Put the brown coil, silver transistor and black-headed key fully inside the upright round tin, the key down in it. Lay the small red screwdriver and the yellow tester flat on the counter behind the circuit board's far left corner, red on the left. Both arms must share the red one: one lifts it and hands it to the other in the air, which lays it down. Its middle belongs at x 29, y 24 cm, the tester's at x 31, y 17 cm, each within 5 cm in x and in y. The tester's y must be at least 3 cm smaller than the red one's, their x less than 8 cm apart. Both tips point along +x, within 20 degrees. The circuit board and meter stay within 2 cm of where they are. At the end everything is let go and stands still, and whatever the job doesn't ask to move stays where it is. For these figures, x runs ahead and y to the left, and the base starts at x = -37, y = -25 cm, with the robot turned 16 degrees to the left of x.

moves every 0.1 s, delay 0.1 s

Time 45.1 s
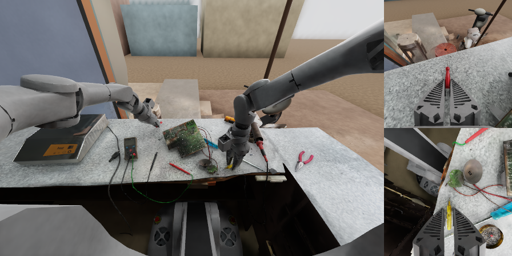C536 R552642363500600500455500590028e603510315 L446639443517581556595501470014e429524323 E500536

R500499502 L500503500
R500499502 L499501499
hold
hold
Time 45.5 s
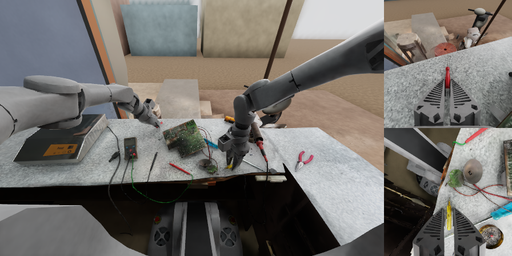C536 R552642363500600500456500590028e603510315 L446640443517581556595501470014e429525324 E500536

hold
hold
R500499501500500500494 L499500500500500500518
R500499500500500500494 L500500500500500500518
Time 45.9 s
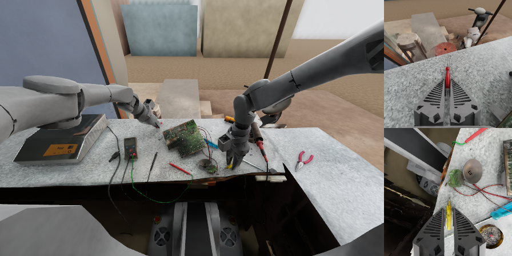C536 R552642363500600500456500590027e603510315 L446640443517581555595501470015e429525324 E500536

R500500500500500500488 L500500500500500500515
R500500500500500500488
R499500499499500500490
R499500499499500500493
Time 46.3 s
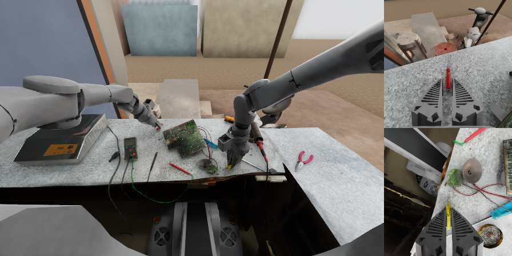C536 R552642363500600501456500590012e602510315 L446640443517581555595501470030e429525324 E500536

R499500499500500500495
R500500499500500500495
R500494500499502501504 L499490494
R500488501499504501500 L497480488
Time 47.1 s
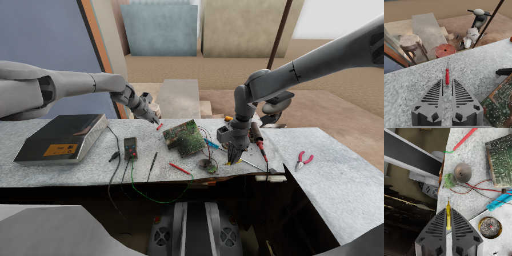C536 R550634363498600495474505596012e602508315 L445625436517582555595501470030e415515317 E500536

R499465507493528501500 L508440483501499497500e470481477
R498466507493528501500 L512450474500498496500
R494469510494528502500e496503503 L524461468500498493500
R493471511495528503500e497505503 L534468467500498491500
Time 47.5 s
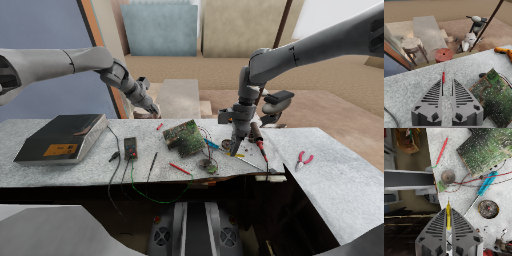C536 R548620365492599487512514598012e599506316 L450603429519581556596497472030e404508309 E500536

R492480509494529505500 L539482464500498490500
R489482512495529506500 L543489464501498489500
R487484516496529506500 L544494462500497488506
R487487516497528506500 L544495462500497488506
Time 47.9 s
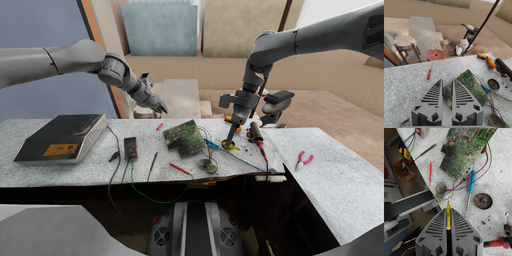C536 R543610370478597486548523584012e598509318 L467596414529577557595483474031e395508300 E500536

R486488516497528507500 L545495462500497489500e486517483
R487489516496528507500 L545495462500497489500e489518485
R487490516496528507500e501505500 L546502458499497488500
R487491516496528506500e506498496 L546500459499497488500
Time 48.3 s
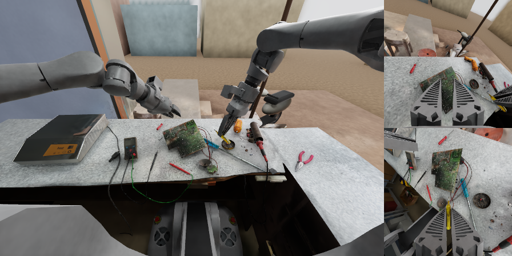C536 R535604377464593494574533559012e597513318 L485593400539571559592468478035e390514294 E500536

R486486522497530507500 L546495461499497488500
R484481526498531508500 L546495461499497488500
R485481526498533508500e523486485 L546495462500497488506
R484480526498533507500e524485483 L545496462500497489506
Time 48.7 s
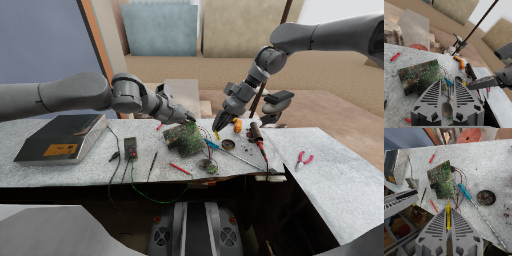C536 R528600383455589504586543528012e601512316 L504590385547564561587453482036e389519292 E500536

R488482522499526506500 L536498469499498491500
R493487515499517504500 L528499475499499493500
R497493506500508502500 L514500487500500497500
R499496502 L506501494
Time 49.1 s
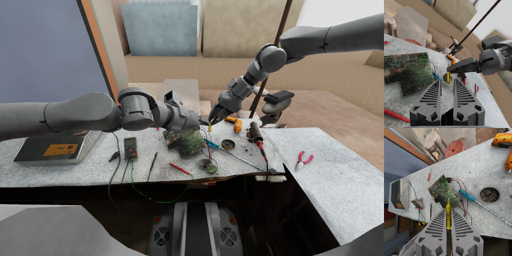C536 R522595390451586517587549499012e608509311 L516589375552558563581444485040e390524294 E500536

hold
hold
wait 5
L503505505501501499500
L506510511503502499500
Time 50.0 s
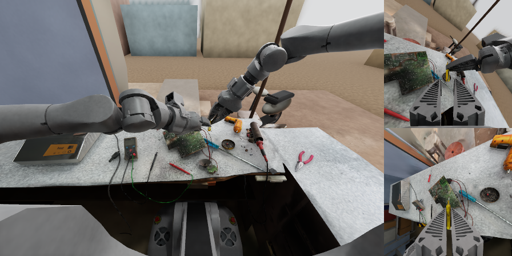C536 R522594390452586518587549498012e608508311 L517589374553558563581443484040e391525295 E500536

L509515514502502500500
L511516514502502500500
L511513512
L510512510
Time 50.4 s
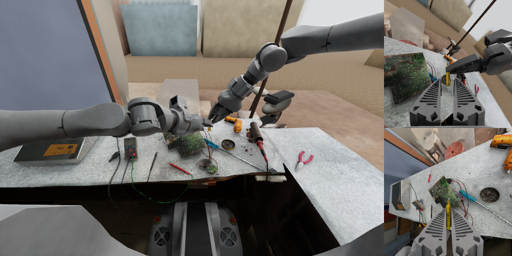C536 R522594390452586518587549498012e608508311 L520594380554555563580444480040e394529298 E500536

L507506506
L503503501
L501501500500500500494
L500501500499500500494
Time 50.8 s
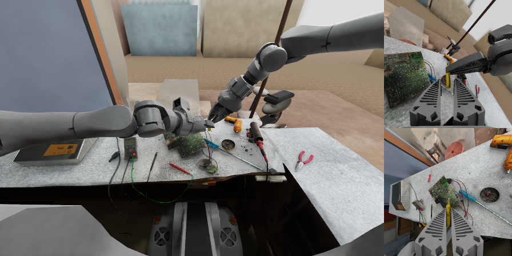C536 R522594390452586518587549498012e608508311 L522596382555555563580444480039e396531300 E500536

L500500500500500500488
L500500500500500500488
L500500500500500500488
L500500500500500500488
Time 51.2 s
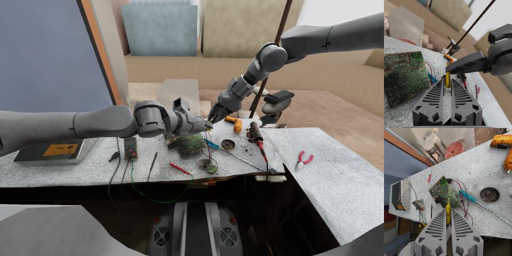C536 R522594390452586518587549498012e608508311 L523597382555555563580444480021e396531301 E500536

L500500500500500500489
L499500501500500500492
L499501500500500500492
L499500500500500500495
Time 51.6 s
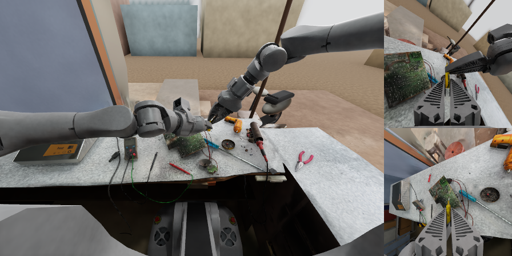C536 R522594390451586518587550498012e608508311 L523596381555555563580444479014e396531301 E500536

L499500500500500500504
hold
hold
hold
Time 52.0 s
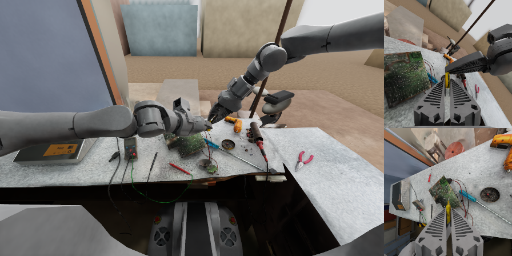C536 R522594390451586518587550498012e608508311 L523596381555555563580443479014e396531300 E500536

hold
R501501500500500500521 L500500500500500500490
R501501500500500500521
R500500500500500500514 L500500500
hold
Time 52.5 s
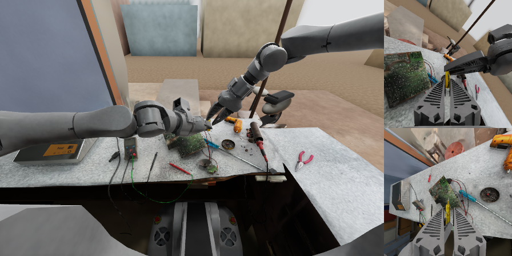C536 R522594390451586518587550498030e609508311 L523596382555555563580444479014e396531300 E500536

hold
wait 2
R507490498
R513479496
R529482489500493496500 L489498498
